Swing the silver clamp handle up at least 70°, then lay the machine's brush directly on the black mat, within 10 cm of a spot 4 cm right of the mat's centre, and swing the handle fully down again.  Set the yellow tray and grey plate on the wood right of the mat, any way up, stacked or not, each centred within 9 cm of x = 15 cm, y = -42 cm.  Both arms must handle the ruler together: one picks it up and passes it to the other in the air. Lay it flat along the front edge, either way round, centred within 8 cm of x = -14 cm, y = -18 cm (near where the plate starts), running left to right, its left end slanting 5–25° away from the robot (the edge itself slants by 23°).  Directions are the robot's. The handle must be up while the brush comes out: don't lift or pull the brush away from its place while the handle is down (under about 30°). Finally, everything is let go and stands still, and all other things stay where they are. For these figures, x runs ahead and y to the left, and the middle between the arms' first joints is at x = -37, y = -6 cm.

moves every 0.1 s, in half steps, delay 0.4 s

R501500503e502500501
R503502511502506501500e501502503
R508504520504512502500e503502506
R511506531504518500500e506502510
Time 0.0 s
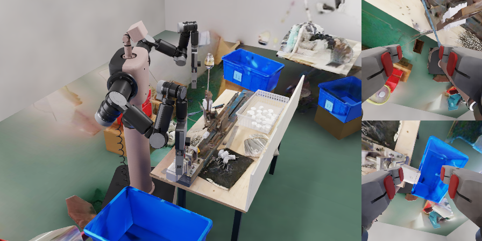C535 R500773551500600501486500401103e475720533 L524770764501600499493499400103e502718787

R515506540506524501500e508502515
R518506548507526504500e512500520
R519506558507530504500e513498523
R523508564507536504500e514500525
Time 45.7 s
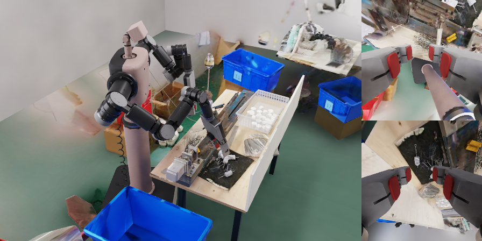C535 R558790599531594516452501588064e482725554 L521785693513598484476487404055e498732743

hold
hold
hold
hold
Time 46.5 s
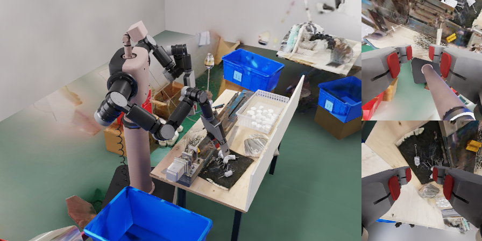C535 R558790599531594516452501588064e482725554 L521785693513598484476487404055e498732743

hold
hold
hold
L500500500500500500506
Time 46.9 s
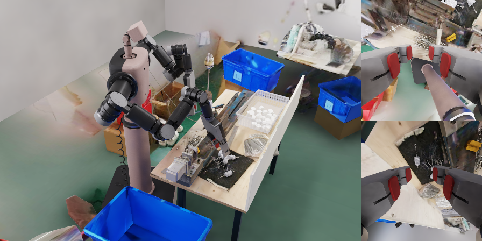C535 R558790599531594516452501588064e482725554 L521785693513598484476487404055e498732744

hold
hold
hold
hold
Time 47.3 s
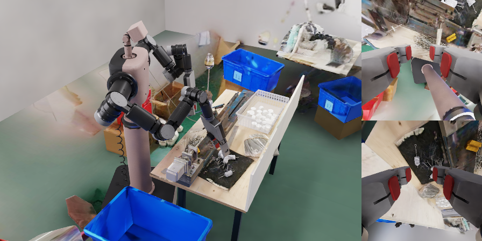C535 R558790599531594516452501588064e482725554 L521785693513598484476487404049e498732744

L500500500500500500505
hold
L500500500500500500505
hold
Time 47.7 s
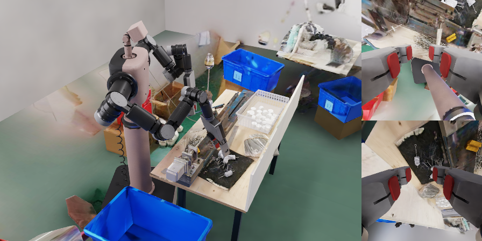C535 R558790599531594516452501588064e482725554 L521785693513598484476487404055e498732744

hold
hold
hold
L500500500500500500507
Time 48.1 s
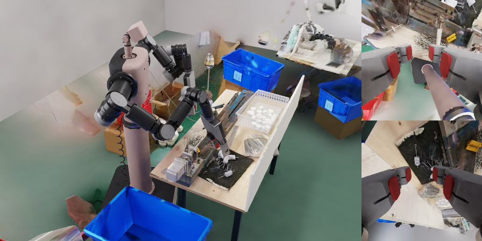C535 R558790599531594516452501588064e482725554 L521785693513598484476487404054e498732744

hold
hold
hold
hold
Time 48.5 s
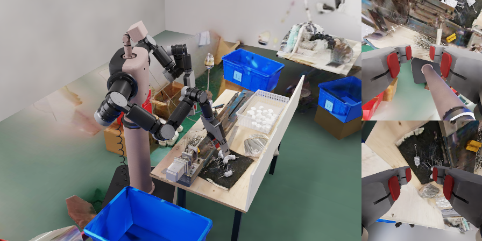C535 R558790599531594516452501588064e482725554 L521785693513598484476487404051e498732744

L500500500500500500505
hold
L500500500500500500505
hold
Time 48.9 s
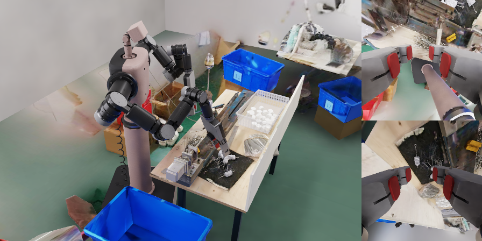C535 R558790599531594516452501588064e482725554 L521785693513598484476487404056e498732744

hold
L500500500500500500505
hold
L500500500500500500505
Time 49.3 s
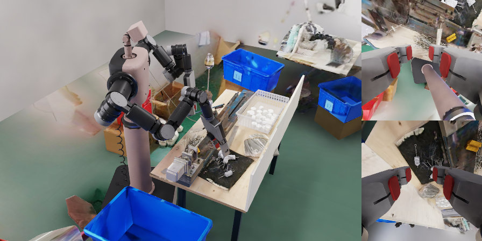C535 R558790599531594516452501588064e482725554 L521785693513598484476487404052e498732744

hold
hold
hold
R494500508504500502500e500500500
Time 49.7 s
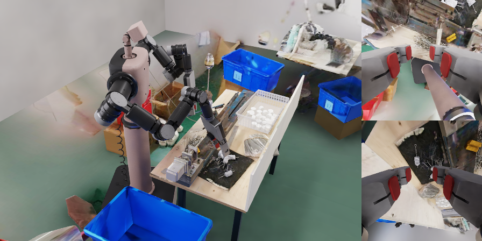C535 R558790599531594516452501588064e482725554 L521785693513598484476487404051e498732744

R477502531508502506500e499506506 L500500500500500500507
R454504562517504511500e497516514
R431502592524506515500e493526521
R408496610527508521500e490532527
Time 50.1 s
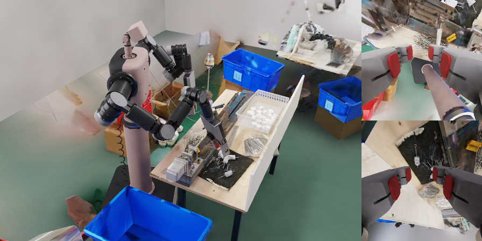C535 R558790600531594517452500588064e482726555 L521785693513598484476487404055e498732744

R389488620532508526500e488536532
R378478623534510529500e484542535 L500500500500500500505
R369470619533510531500e480542537
R363460609532510533500e477542540 L500500500500500500505
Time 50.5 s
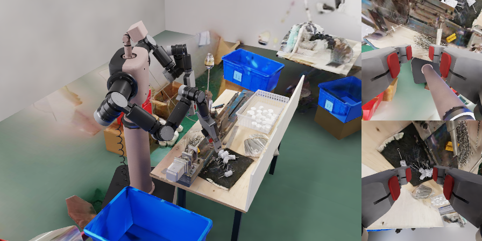C535 R544790616521593530458481589064e481730558 L521785693513598484476487404052e498732744

R365452594531510535500e473542542
R370446578529508536500e473538542
R380446563525508534500e472534540
R392448549521508529500e471532537
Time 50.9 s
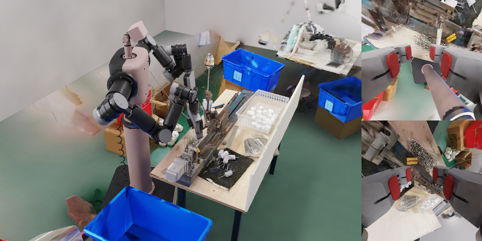C535 R516784641504586551474451583064e477738565 L521785693513598484476487404052e498732744

R406452536518506525500e472526535 L500500500500500500506
R422458527516506522500e474522532
R441466518512506520500e480518525
R458476512509504514500e486512518
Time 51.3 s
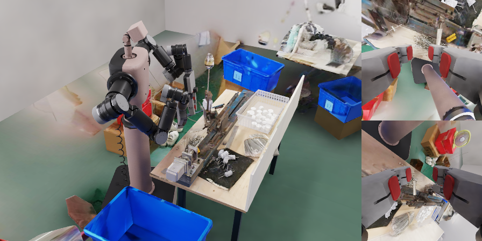C535 R490773655488574566494433574064e471746573 L521785693513598484476487404056e498732744

R477486506505502507500e490506511
R490494502e497502505 L500500500500500500506
hold
hold
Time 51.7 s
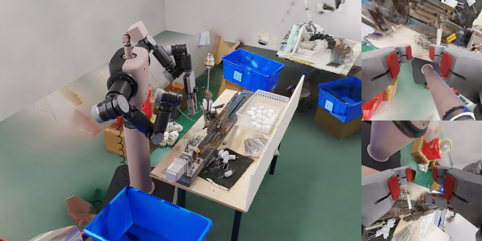C535 R477766659481565573507426567064e467750579 L521785693513598484476487404049e498732744

hold
hold
R500502500e498502499 L500500500500500500506
R502502501505502503500e488510496
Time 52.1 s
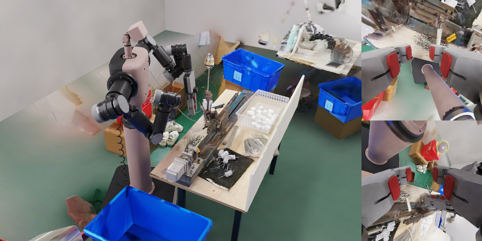C535 R476765659481564574508426567064e466750580 L521785693513598484476487404053e498732744

R504504502513502505500e476522494 L500500500500500500505
R505508498518504505500e464532492
R510512494521508507500e452538488
R515518490523512508500e439544486 L500500500500500500505
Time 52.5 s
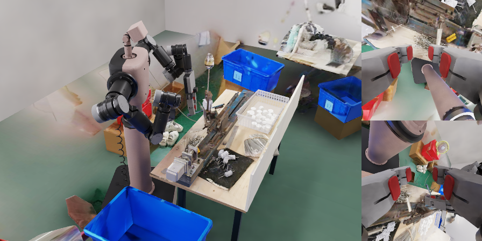C535 R476765660480563575509425565064e464752579 L521785693513598484476487404055e498732744

R519528481524518506500e426546486
R523540469522522505500e414544486 L500500500500500500505
R525554457519526503500e408540485
R524568442515528501500e399534485
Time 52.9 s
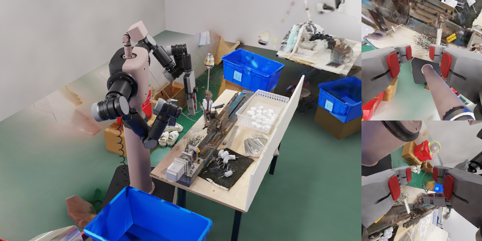C535 R478767659482550585514416552064e455759577 L521785693513598484476487404050e498732744

R518582428510532498500e394526487
R509592414502534496500e389516491
R495602402495534497500e391506492 L500500500500500500506
R482606393487532495500e393498493
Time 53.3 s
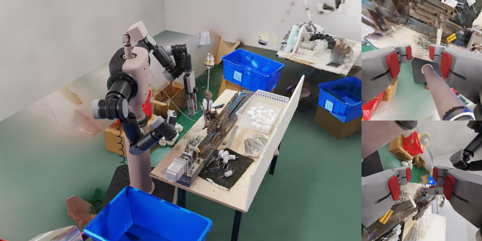C535 R484777650498536593523409535064e436767575 L521785693513598484476487404054e498732744

R468606386481530497500e397490493
R455600384477526497500e406484493
R445592385474520498500e416478496
R442578392473516499500e428476496 L500500500500500500506
